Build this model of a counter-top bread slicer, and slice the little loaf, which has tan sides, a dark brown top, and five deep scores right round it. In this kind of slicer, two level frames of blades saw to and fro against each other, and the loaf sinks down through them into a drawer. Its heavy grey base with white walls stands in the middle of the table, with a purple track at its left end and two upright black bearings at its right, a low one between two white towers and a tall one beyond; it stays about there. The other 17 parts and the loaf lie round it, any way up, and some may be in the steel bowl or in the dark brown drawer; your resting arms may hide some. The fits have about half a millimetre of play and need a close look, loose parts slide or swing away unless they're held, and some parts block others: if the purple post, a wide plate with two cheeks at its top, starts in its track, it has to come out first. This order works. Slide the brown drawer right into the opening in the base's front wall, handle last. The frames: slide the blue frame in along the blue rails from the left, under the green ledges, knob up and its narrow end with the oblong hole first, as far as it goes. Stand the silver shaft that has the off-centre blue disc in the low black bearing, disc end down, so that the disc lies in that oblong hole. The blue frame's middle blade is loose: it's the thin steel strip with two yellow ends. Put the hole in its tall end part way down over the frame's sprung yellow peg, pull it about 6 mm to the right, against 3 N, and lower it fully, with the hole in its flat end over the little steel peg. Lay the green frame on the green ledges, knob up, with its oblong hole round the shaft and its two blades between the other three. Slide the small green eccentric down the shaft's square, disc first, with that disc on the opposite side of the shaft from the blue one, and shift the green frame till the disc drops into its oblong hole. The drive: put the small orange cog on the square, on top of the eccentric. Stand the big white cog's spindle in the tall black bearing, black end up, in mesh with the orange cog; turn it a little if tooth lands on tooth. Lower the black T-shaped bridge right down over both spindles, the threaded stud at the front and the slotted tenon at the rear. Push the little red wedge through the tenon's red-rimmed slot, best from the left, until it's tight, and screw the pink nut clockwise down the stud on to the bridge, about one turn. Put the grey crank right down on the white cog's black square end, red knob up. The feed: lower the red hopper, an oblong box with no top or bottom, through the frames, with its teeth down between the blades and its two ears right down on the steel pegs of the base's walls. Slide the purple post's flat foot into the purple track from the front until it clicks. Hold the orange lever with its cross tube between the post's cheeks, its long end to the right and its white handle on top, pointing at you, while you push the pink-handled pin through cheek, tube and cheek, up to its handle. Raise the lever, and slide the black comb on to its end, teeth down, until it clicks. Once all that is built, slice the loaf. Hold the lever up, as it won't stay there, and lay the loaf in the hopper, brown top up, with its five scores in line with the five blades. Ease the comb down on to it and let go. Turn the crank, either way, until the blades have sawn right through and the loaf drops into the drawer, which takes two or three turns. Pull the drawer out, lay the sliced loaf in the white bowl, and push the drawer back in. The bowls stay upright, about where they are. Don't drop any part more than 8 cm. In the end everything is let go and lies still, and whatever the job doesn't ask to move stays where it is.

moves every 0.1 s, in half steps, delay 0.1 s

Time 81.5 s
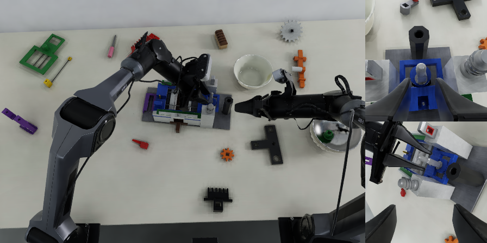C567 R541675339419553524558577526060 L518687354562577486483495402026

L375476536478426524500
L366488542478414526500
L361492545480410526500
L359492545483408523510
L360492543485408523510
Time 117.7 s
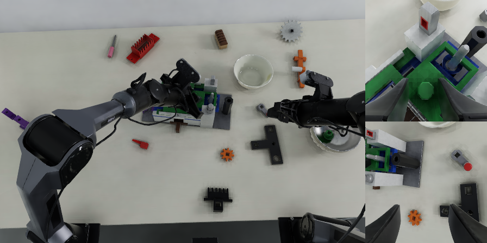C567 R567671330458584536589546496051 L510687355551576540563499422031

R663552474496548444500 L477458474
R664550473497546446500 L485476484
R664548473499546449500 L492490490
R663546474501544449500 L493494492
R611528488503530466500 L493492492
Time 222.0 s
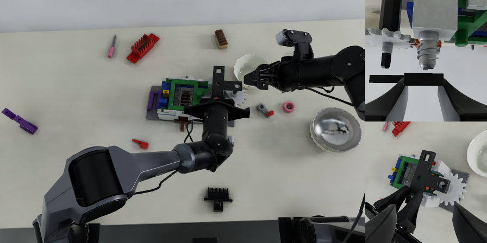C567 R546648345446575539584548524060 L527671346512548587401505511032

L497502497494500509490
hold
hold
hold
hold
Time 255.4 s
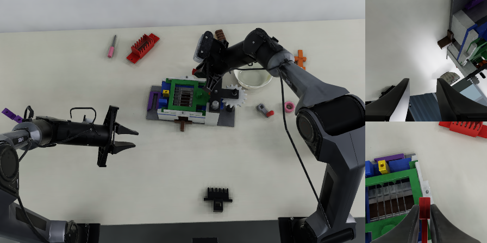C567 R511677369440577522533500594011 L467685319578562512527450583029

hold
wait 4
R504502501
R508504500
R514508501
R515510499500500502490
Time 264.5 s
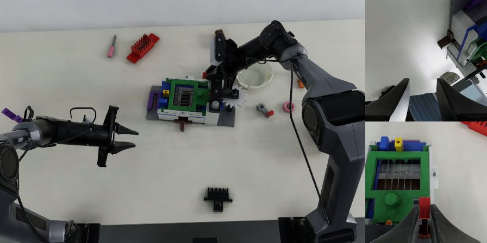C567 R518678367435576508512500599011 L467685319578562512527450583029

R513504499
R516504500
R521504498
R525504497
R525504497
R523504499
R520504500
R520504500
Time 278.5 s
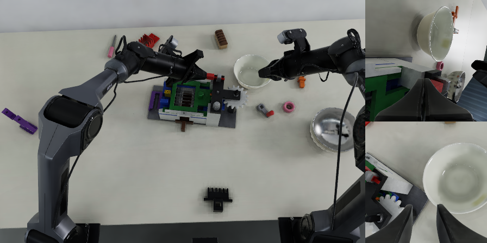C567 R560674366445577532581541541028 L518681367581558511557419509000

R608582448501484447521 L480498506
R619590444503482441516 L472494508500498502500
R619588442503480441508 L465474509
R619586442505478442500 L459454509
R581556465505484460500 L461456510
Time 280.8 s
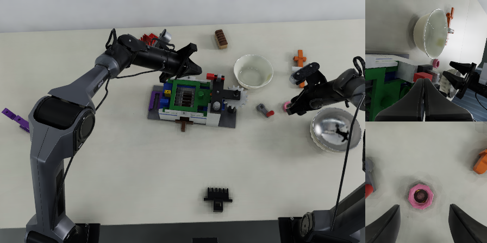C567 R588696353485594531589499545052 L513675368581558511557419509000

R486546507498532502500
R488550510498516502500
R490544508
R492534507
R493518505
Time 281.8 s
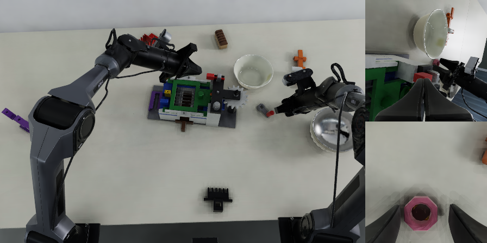C567 R587706355491594532596499529052 L513674368581558511557419509000

hold
hold
hold
hold
R500500500500500500460
R500500500500500500460
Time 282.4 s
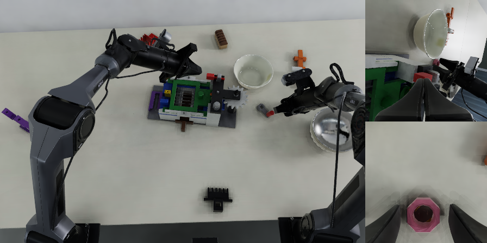C567 R586706355491594533596500529045 L513675368581558511557419509000

R500500500500500500463
R500500500500500500468
R500500500500500500468
R500500500500500500468
R500492500
R500484500
R500466500
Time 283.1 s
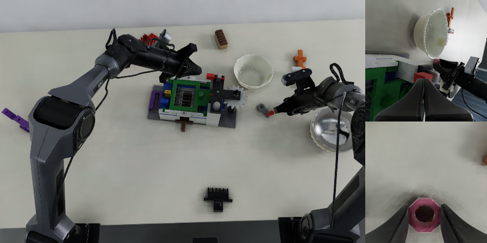C567 R586706355491594533596500529034 L513675368581558511557419509000

R500446500
R498454500
R500472498
R501488496
R500492498
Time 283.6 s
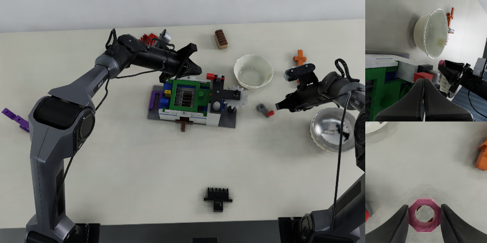C567 R586700355490594533596500529034 L513675368581558511557419509000

R500492500
R500492498
R500492500
R500494500
hold
hold
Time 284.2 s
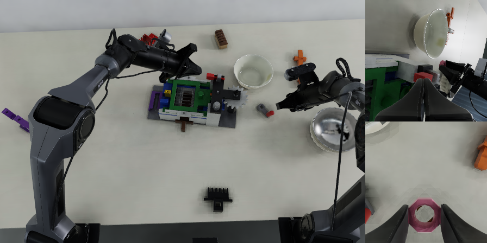C567 R586699355491594532596500529034 L513675368581558511557419509000

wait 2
R457472489498476502490 L465472464518508502526
R415446477496454501490 L428444425534516501526
R381426466496434501490 L403422399551522501540
R370422459496428501490 L396410395560522499528
R370424457496426501490 L399412392564520496523
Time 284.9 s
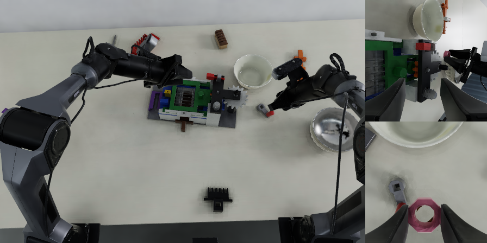C567 R572690353482594529586501550034 L501666355581557515559420490044

R372424458498428502490 L400414388565518494510
R372428459498428502490 L437442423544514495500
R369430461499428504490 L474468461524508495500
R364440468501426504490 L498488489507504495500
R358448475503426505490 L506496493
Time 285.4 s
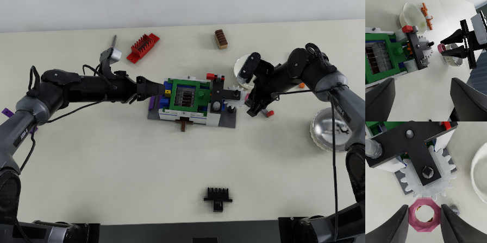C567 R545674346469594516551502586034 L486653341583550526556427460060

R377478483501438504490 L507496495
R399508486500452502490 L505496495
R441520489498472502490 L505496495
R473516494498486502490 L505498497
R490510498
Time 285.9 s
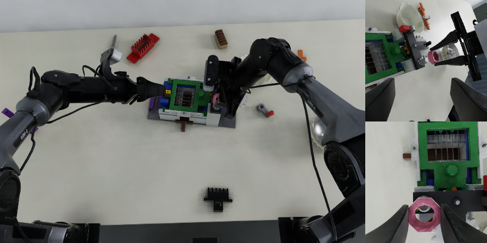C567 R524670342464593506517500599034 L486652340584548525554426460060

R494506501
R494506499
R494508499
R496506499
R498504500
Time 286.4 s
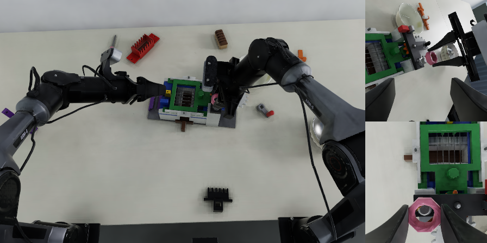C567 R523670342464593505515501599034 L486652340584548525554426459060

hold
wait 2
R502506500501500496490
R502514500502498492490
R504516501502498490490
R504514501502498490490
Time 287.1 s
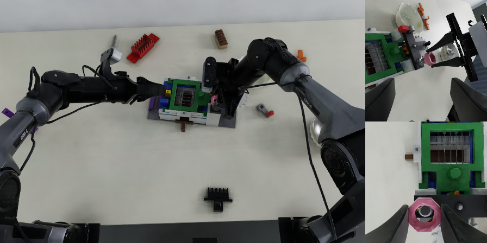C567 R523671342465593504514501599034 L486652340584548525554426459060

R503508503501500494490
R503504503
hold
hold
hold
hold
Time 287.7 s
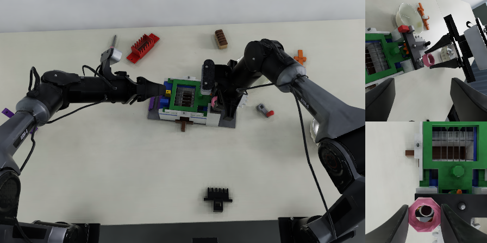C567 R523673342467594503513501599034 L486652340584548525554426459060

hold
hold
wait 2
R498498502
R497498503
R497498503
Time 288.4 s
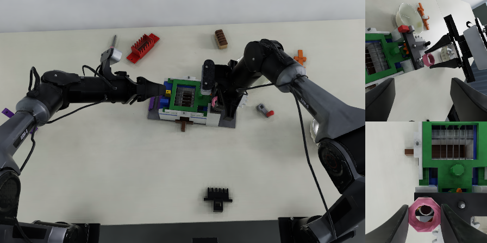C567 R524673342468595504514501599034 L486652340584548525554426459060

hold
hold
hold
R500502500502500500490
hold
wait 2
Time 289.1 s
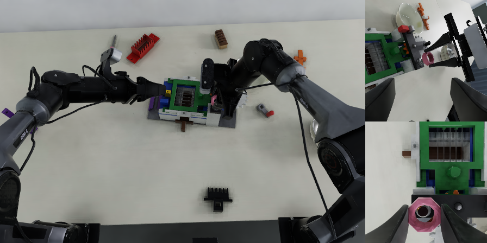C567 R523672343467594505514500599034 L486652340584548525554426459060

R501508496
R501514496
R500518498
R500520500
R498518500
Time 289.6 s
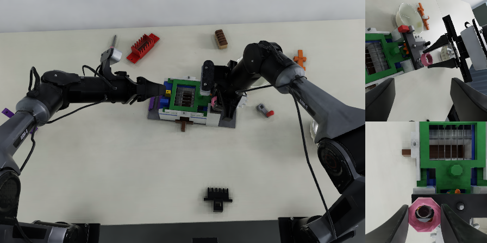C567 R523674343468595505514499599034 L486652340584548525554426459060

R498518500
R498520500
R498518498
R498514500
R498510500
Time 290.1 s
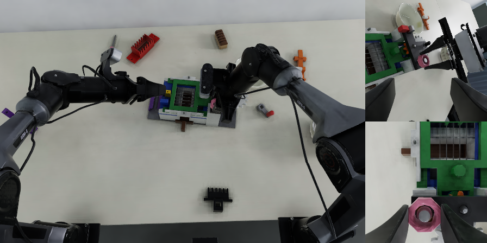C567 R523677342468595505514499599034 L486652340584548525554426459060

R500510498
R500510500
R498510500
R498508500
R500508500
R500508500
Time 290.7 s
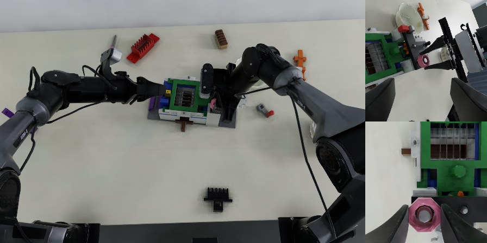C567 R523677342468594505513499599034 L486652340584548525554426459060

R500508500
R500508500
R500508500
R500508500
R500508500
R500508500
R500508500
R500506500498514498490
R502504500498530498490
R502504502496556499490
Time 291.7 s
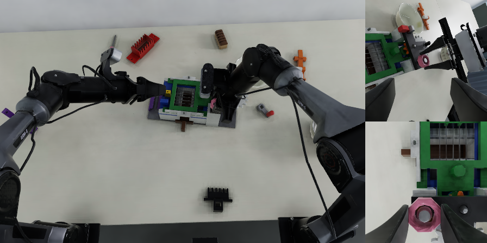C567 R523677342467594506517499599034 L486652340584548525554426459060

R502504502498572500490
R502504502498584500490
R503506503498588500490
R502506502498590500490
R502506502498590502490
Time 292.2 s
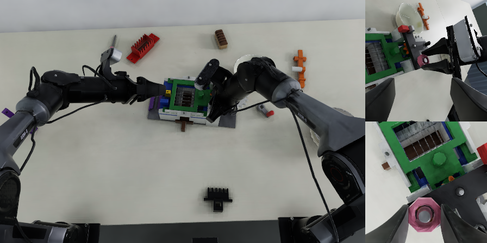C567 R524677343475595520563500578034 L486652340584548525554426459060

R504506501498590502490
R504506501498588502490
R504506501498588500490
R504506499498590500490
R504506499498588500490
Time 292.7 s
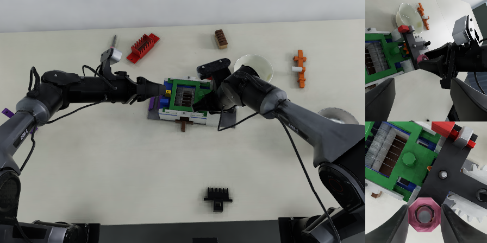C567 R525677343490595531596501527034 L486652340584548525554426459060

R504506499496586499490
R504506499496572499490
R504506499497560497490
R502504498498552498490
R502504498498548498490
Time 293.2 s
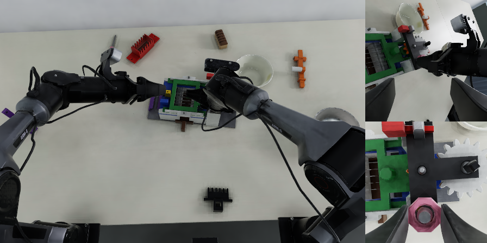C567 R526677343506595531597501477034 L486652340584548525554426459060

R502506498498548498490
R504506499497546497490
R503504497497546497490
R503504497498546498490
R502506498498532498490
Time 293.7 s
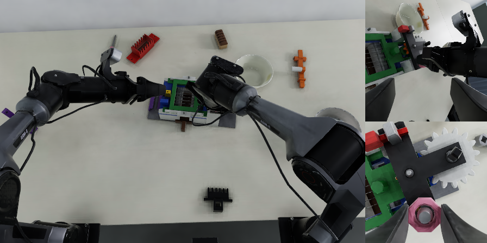C567 R526677343516595527585501448034 L486652340584548525554426459060

R502504498498518498490
R502504498499508496490
R502504498499504496490
R502504498
R502504498
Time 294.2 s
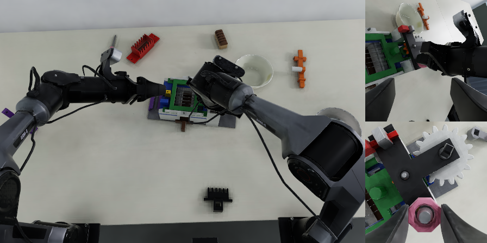C567 R526677343518595526580501440034 L486652340584548525554426459060

R502504498
R502504498
R502504498
R502504498
R502504498
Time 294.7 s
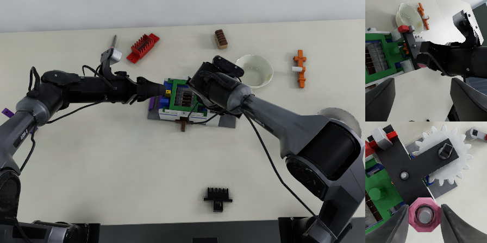C567 R526677343519595526579500439034 L486652340584548525554426459060

R500504498
R502504498
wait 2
R502504498498502500520
R500504498498502500520
R502504498498500500517
R500488500
R499480504
R499480504
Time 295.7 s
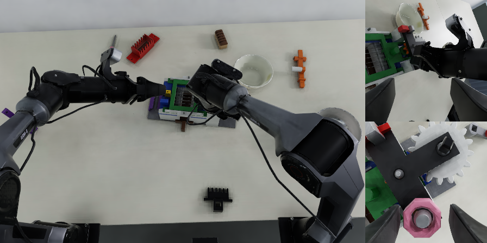C567 R526681342521595523579497438052 L486652340584548525554426459060

R500484502
R498490502
R498496502
R503490505500496500500
R507480506498490500500
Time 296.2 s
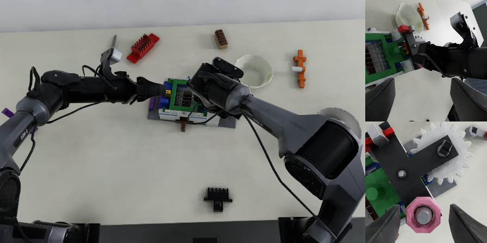C567 R526679342520595524579499439052 L486652340584548525554426459060

R505484505487454495500
R503490505475422492500
R504496501469398491500
R502500498469388493500
R502502498474384496500
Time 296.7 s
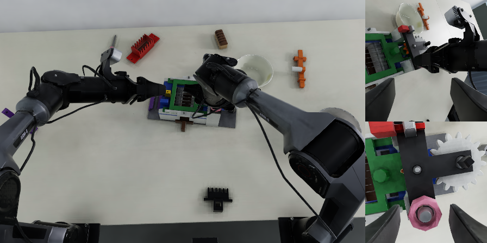C567 R526677343512597519597492478052 L486652340584548525554426459060

R500502498478382499500
R500502500481382502500
R498500500485380505500
R498500500490380508500
R498502500494380511500
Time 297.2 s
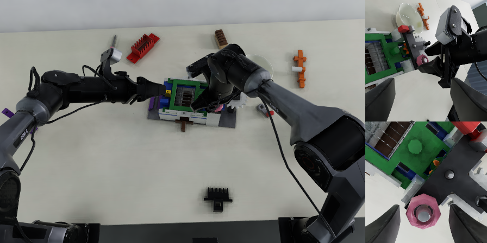C567 R525677343499600509581496558052 L486652340584548525554426459060

R500502500499382514500
R500504500500382516500
R500506498506382520500
R499506496510382521500
R501506496507420516500
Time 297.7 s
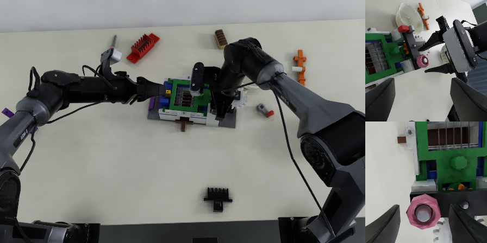C567 R523677342483599500511502599052 L486652340584548525554426459060

R500504500504460509500
R500502500501490504500
hold
R502504500
hold
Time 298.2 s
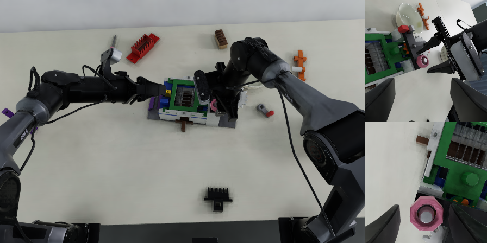C567 R523678341478597497485500599052 L486652340584548525554426459060

hold
hold
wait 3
R500504502
R500506502500502498500
R500506502
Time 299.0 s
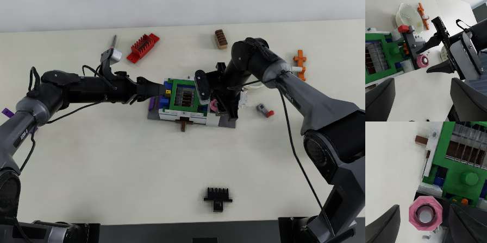C567 R523678342477597497486500599052 L486652340584548525554426459060

R500506500
R500506498
R500506498
R500506498498502498495
R500504500498502498495
R500504500498500498492
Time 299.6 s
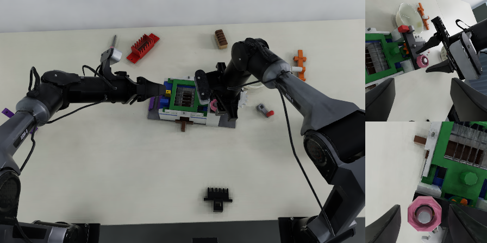C567 R523678342477597497486499599049 L486652340584548525554426459060

R500504500500500498492
R500502500500500498492
R500500500500500500492
R500498500500500500492
R500498500500500500492
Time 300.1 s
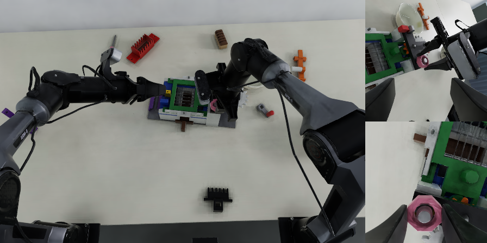C567 R524679342478598497487500599035 L486652340584548525554426459060

R500500500500500500492
R500500500500500500495
R500500500500500500495
R500502500500514502506
R500504500500528502500
